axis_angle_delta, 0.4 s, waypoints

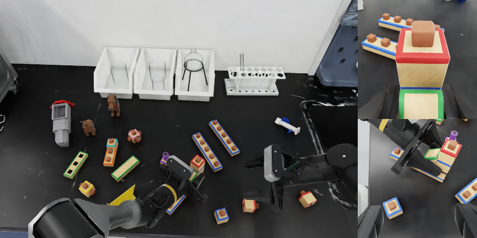R 311 -139 171, 14 73 -67, 99 -11 9, 63. L 388 -4 56, 73 -55 -40, -60 -80 0, 31. Camera -1 24 766, 65 3 -76, 5 -100 0

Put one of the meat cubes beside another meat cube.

right position: 0.2 4.5 0.4; rotation: -0.68 0.53 0.50 6.2; gripper: 6.2
left position: 0.3 0.7 2.8; rotation: -0.43 -0.90 -0.12 1.3; gripper: 0.0
